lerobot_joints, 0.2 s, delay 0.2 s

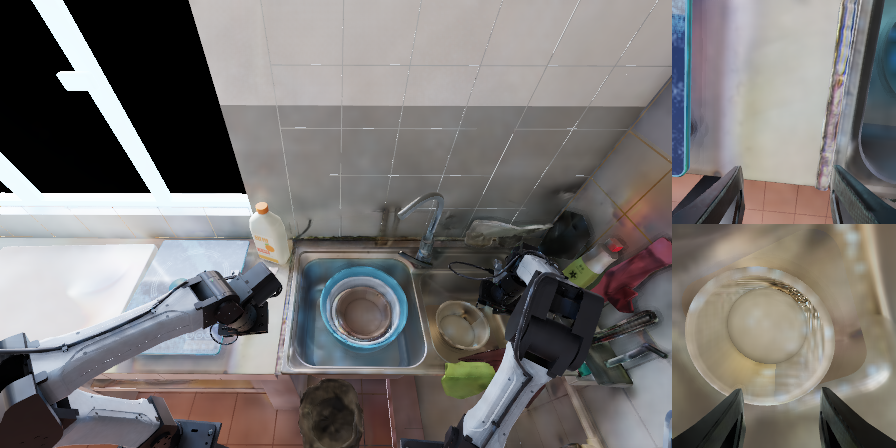R joints -27 123 88 -52 -5 -9, 374 -486 174, 8 5 -100, -31 -95 -7, 44. L joints -42 82 63 -62 -13 -51, 226 157 292, 27 6 -96, 18 -98 -1, 50. Camera -54 -65 964, 68 5 -73, 7 -100 0
{"right_j1.pos": -27.1, "right_j2.pos": 123.5, "right_j3.pos": 88.2, "right_j4.pos": -51.8, "right_j5.pos": -4.7, "right_j6.pos": -9.1, "right_grip.pos": 45, "left_j1.pos": -42.0, "left_j2.pos": 81.5, "left_j3.pos": 62.8, "left_j4.pos": -62.1, "left_j5.pos": -13.1, "left_j6.pos": -51.1, "left_grip.pos": 51}

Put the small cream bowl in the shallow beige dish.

{"right_j1.pos": -34.5, "right_j2.pos": 133.1, "right_j3.pos": 87.0, "right_j4.pos": -43.7, "right_j5.pos": -7.5, "right_j6.pos": -25.2, "right_grip.pos": 45, "left_j1.pos": -42.0, "left_j2.pos": 81.5, "left_j3.pos": 62.8, "left_j4.pos": -62.1, "left_j5.pos": -13.1, "left_j6.pos": -51.1, "left_grip.pos": 51}
